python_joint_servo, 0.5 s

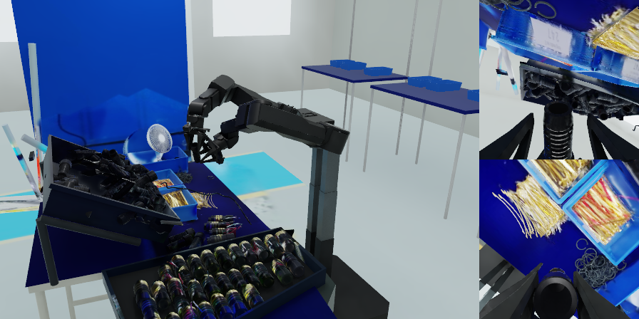R joints -116 13 110 -70 -116 -4 73, 659 -7 200, 18 14 -97, 74 -67 4, 37. L joints 111 -1 -113 91 31 -54 -74, 635 -29 147, 90 11 -41, -23 94 -25, 57. Torso joints 80. Base. Camera 1133 1659 777, -36 -87 -34, -93 38 0
right.servo_j([-2.017, 0.218, 1.923, -1.226, -2.025, -0.077, 1.280])
right.gripper.move(0.037)
left.servo_j([1.940, -0.024, -1.964, 1.595, 0.544, -0.946, -1.285])
left.gripper.move(0.057)
torso.move(0.080)
base.move(0.000, 0.000, 0.000)

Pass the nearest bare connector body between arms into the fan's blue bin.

right.servo_j([-2.006, 0.356, 1.945, -1.307, -1.944, -0.081, 1.161])
right.gripper.move(0.032)
left.servo_j([2.043, 0.001, -1.995, 1.688, 0.673, -0.861, -1.342])
left.gripper.move(0.058)
base.move(0.000, 0.000, 0.003)
